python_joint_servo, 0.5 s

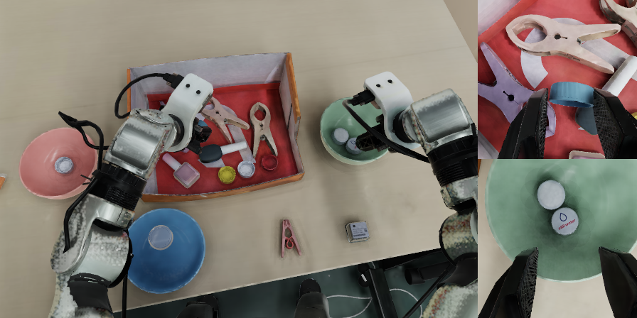R joints -78 -59 56 37 51 71 36, 360 -255 79, 31 12 -94, 31 -95 -2, 45. L joints -79 23 -38 43 -32 62 -23, 423 34 68, 46 -39 -80, -65 -76 0, 32. Camera 90 3 665, 41 -4 -91, -11 -99 0
right.servo_j([-1.362, -1.033, 0.972, 0.649, 0.884, 1.239, 0.624])
right.gripper.move(0.045)
left.servo_j([-1.372, 0.395, -0.664, 0.747, -0.566, 1.075, -0.409])
left.gripper.move(0.032)

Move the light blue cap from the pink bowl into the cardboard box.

right.gripper.move(0.044)
left.servo_j([-1.342, 0.297, -0.674, 0.971, -0.513, 0.832, -0.428])
left.gripper.move(0.000)
